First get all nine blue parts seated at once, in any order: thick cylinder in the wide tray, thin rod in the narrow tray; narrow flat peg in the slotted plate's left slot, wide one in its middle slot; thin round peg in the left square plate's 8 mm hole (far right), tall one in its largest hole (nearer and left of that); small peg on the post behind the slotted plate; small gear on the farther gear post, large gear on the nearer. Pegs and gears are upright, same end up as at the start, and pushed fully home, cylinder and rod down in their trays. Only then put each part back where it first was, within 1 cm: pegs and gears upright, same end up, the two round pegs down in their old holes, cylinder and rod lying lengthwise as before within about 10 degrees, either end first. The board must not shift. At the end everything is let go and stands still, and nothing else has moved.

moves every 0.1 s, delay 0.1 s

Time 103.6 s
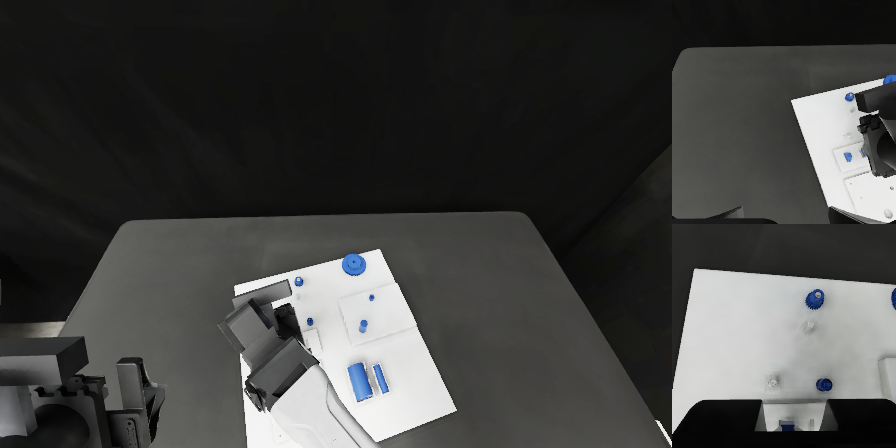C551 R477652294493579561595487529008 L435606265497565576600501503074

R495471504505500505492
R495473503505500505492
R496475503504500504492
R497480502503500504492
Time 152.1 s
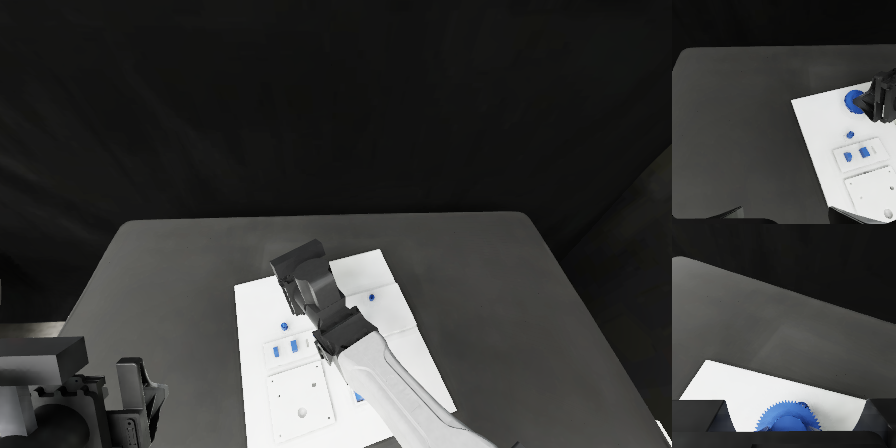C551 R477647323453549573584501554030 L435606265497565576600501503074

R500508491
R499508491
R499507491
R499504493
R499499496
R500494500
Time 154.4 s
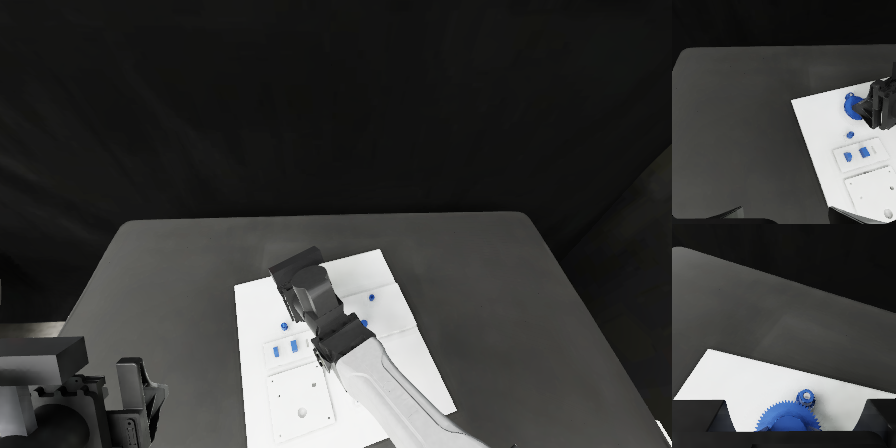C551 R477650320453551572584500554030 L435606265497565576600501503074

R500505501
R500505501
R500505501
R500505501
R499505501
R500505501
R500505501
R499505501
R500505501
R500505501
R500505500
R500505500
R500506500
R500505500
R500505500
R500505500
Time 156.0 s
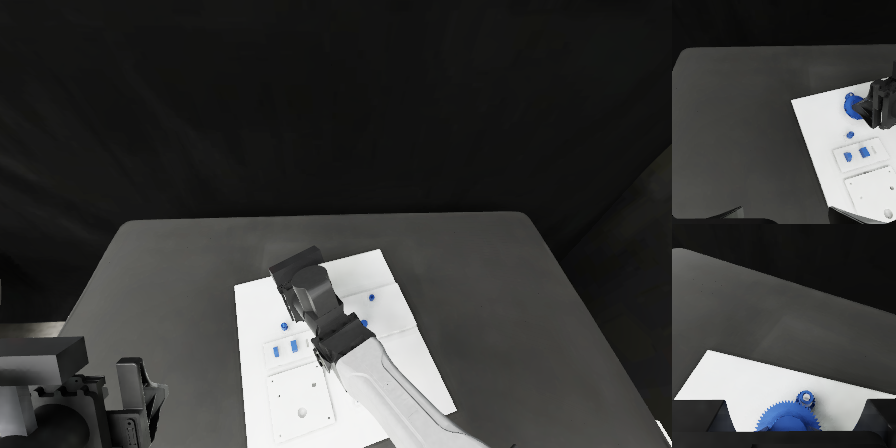C551 R477650320454551573584500554030 L435606265497565576600501503074

R500504500
hold
hold
hold
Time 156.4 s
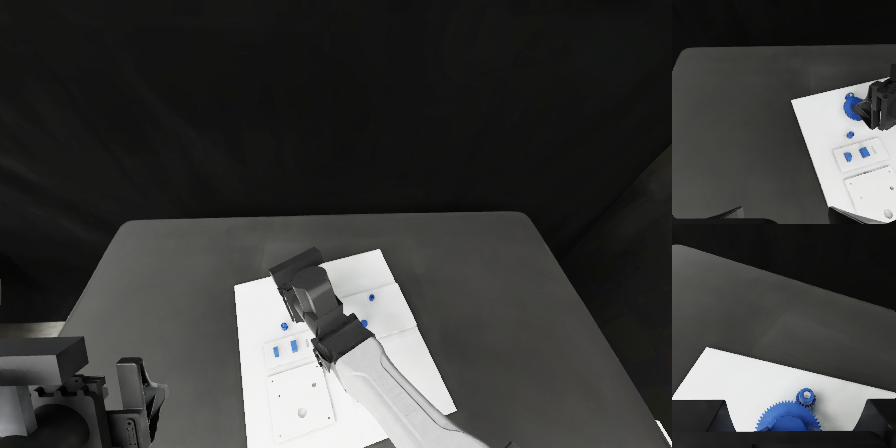C551 R477651320454551572584500554030 L435606265497565576600501503074

R500502502
R499505503
R499504504
R498504505
R498503505
R497501505
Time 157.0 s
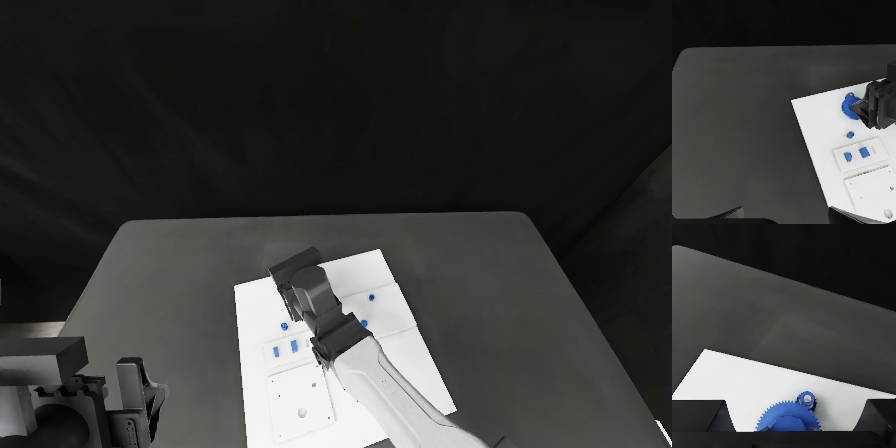C551 R476653322454551572584500554030 L435606265497565576600501503074

R498497503499500500490
R499495501498500499490
R499495501497500498490
R500495501495500498490
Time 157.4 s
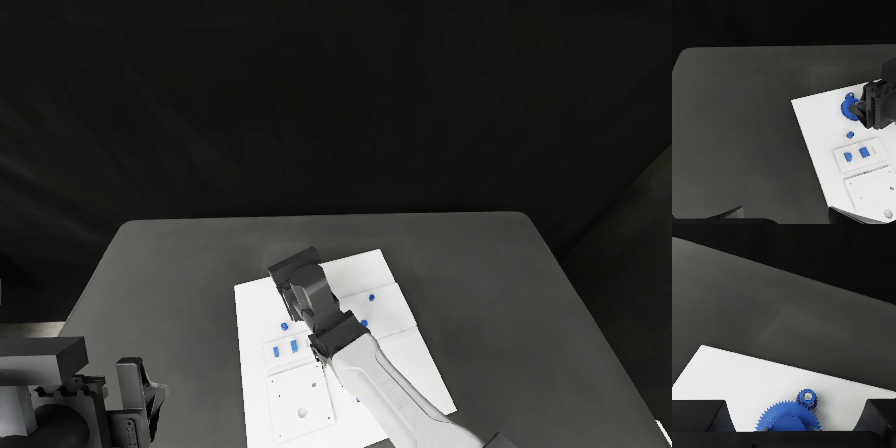C551 R476654322455554571584500554030 L435606265497565576600501503074

R500496501495500497490
R500497501494500497490
R500501500496500498490
R500504500497500499490
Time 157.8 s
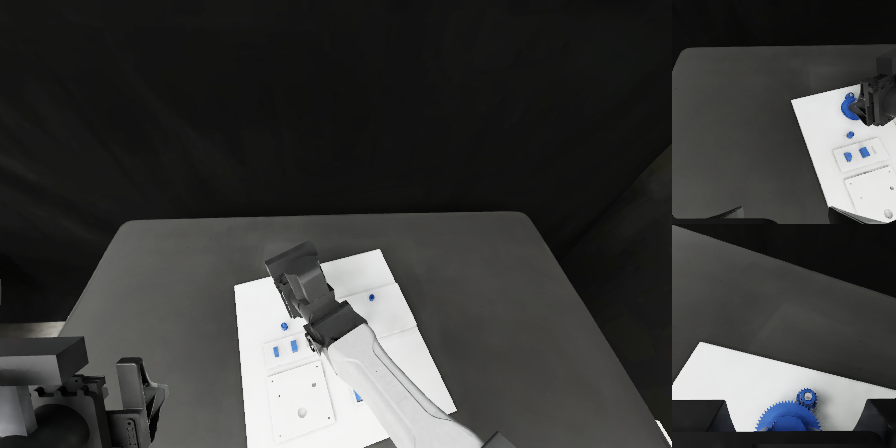C551 R476653322457560568584500554030 L435606265497565576600501503074

R500504500
R500505500498500499490
R500505500498499499490
R500503500
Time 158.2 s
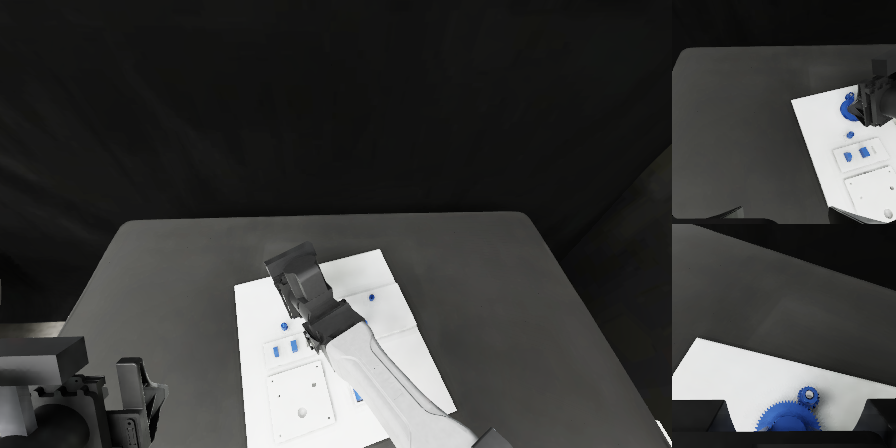C551 R476655322458561567584500554030 L435606265497565576600501503074

hold
hold
hold
R500499500499500500514
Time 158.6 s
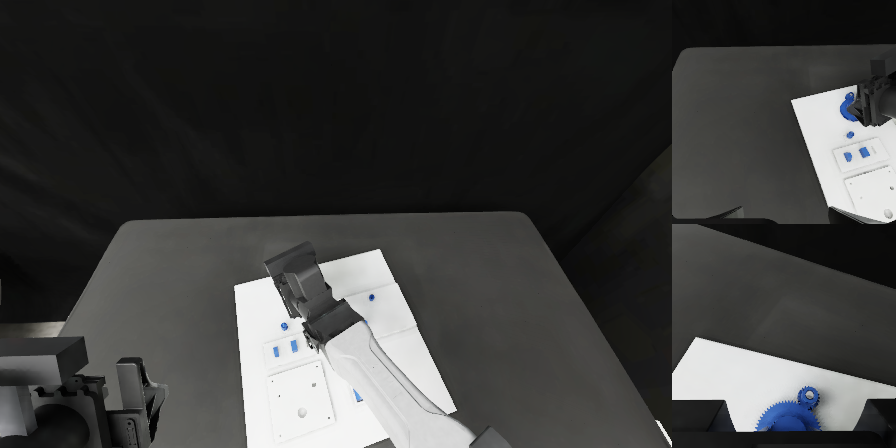C551 R476656322458562566584500554030 L435606265497565576600501503074

R500496500501500500500
R500496500501500500518
R500497500
R500497501
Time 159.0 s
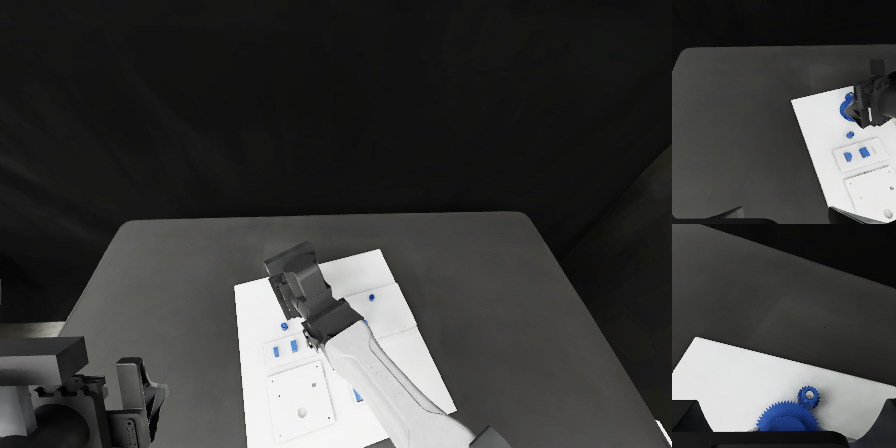C551 R476656322458562566584500554046 L435606265497565576600501503074

R501497501
R501497501
R501497501
R500497500
R500497500
R500497500
R501497500
R501497501
R500497500
R500498500
R500497500
R501498500
R501498500
R500498500
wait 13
R499488500502500502500
R499476501503500503500
R499462502506500504500
R498449503508500505500
R507451501506500504500
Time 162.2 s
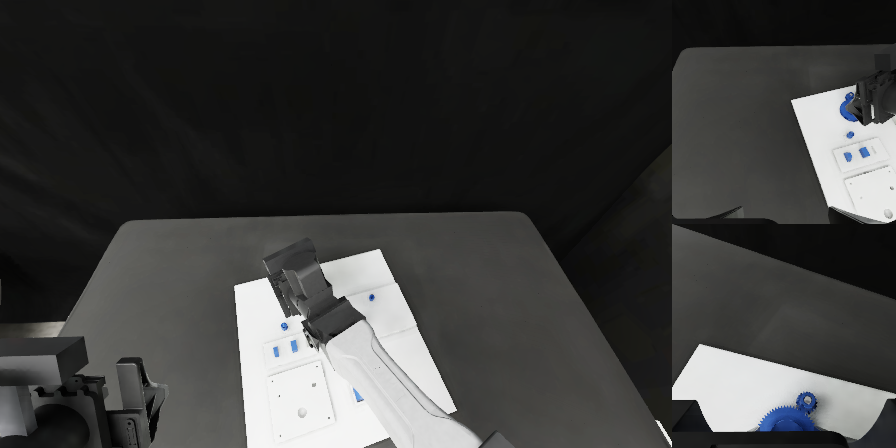C551 R476648323456558569584500554046 L435606265497565576600500503074

R516459499503501503500
R529475495498503500495
R542489494494505498495
R539498496493505498500
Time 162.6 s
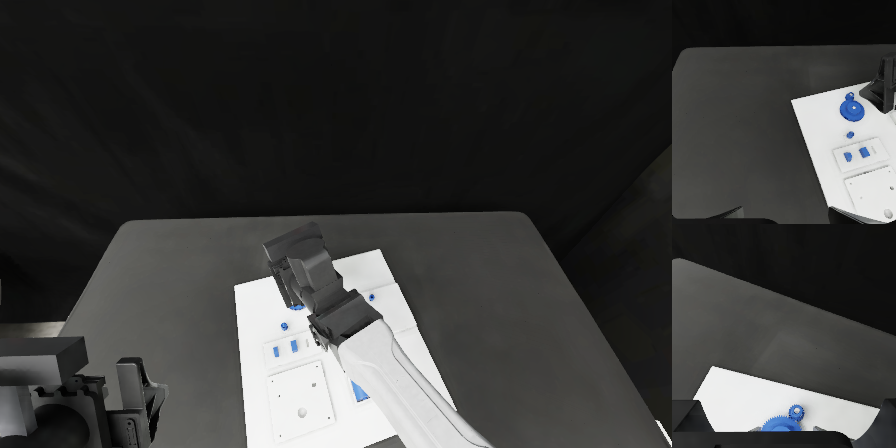C551 R482636322458556571586500551038 L435606265497565576600500503074

R539500496492506497496
R539499494491507497495
R537497493491507498500
R540493496492508498496
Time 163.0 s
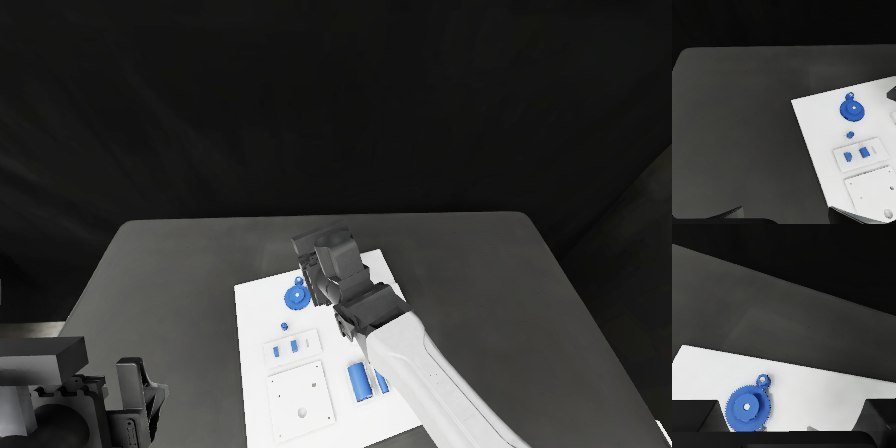C551 R495638320466566567589499545038 L435606265497565576600500503074

R543491496491509498493
R539490498492509499500
R536492503495509500500
R533494505497508500495
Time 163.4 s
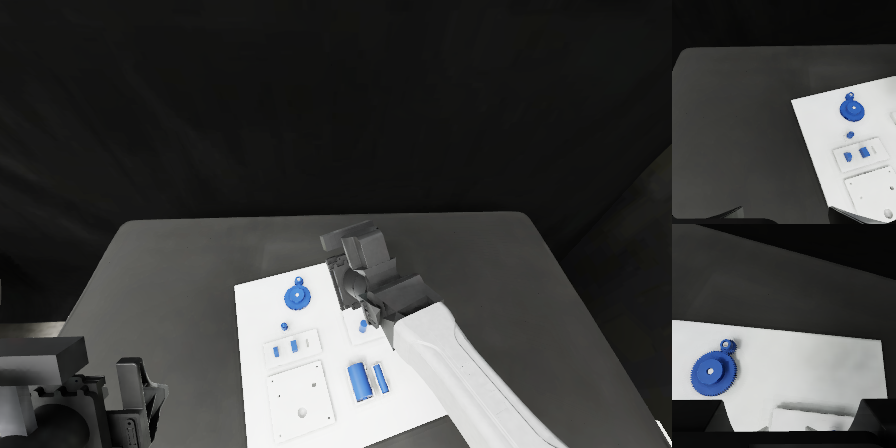C551 R509640317475576560593500538031 L435606265497565576600500503074

R531499503497507499496
R521497503498505500500
R514503502499504500500
R509508500498502500500
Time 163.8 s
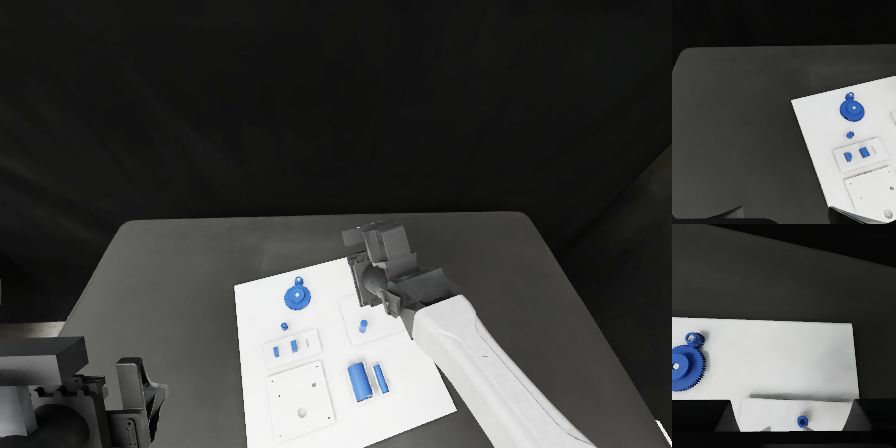C551 R516642318480579559594500533027 L435606265497565576600500503074

R508512499
R510516499498502500500
R510517498497502500500
R508515499
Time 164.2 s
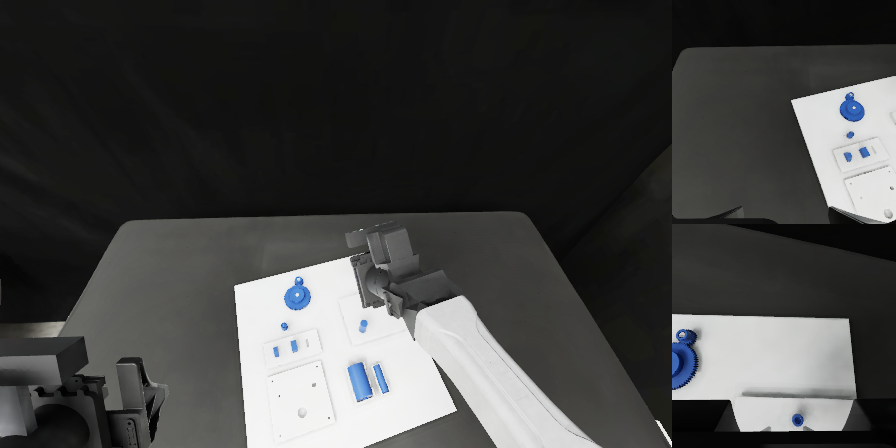C551 R518644317481579558595500532027 L435606265497565576600500503074

R507514500
R507516499497501500500
R507516498496500500500
R506515499497500500500
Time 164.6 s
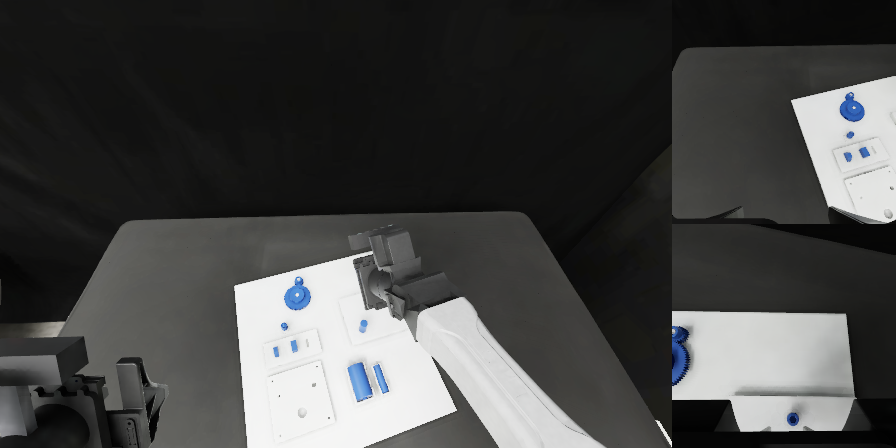C551 R519646318481579558595500531027 L435606265497565576600500503074

R505515498497500500500
R504515498497500500500
R504514498497500500500
R503513499
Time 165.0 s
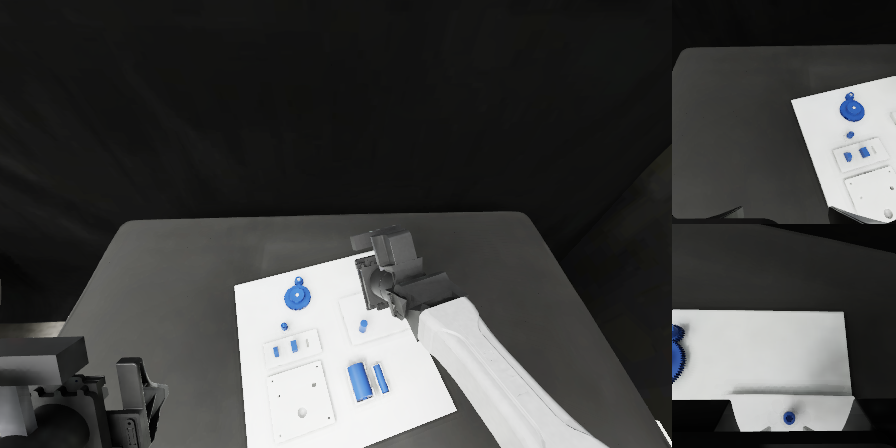C551 R520646317482580558595499531027 L435606265497565576600500503074

R503513499
R503513499
R503513499
R502512498
R500510498
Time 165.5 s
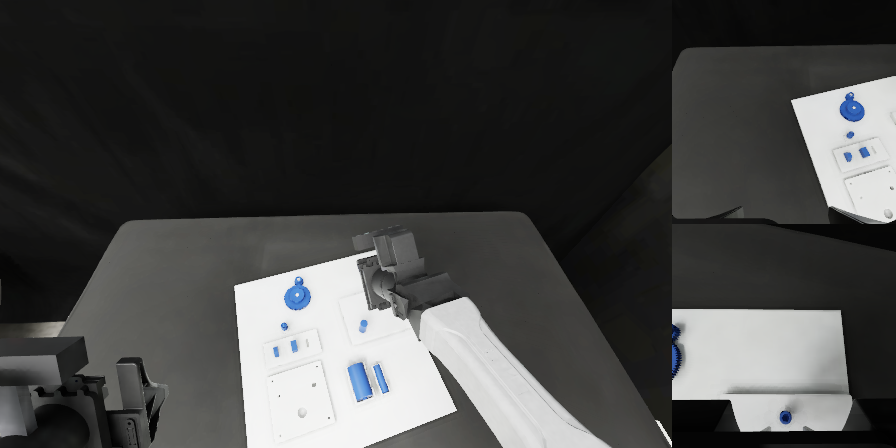C551 R521647318482580558595499530027 L435606265497565576600500503074

R498509498
R498507499
R499505499
R499502500
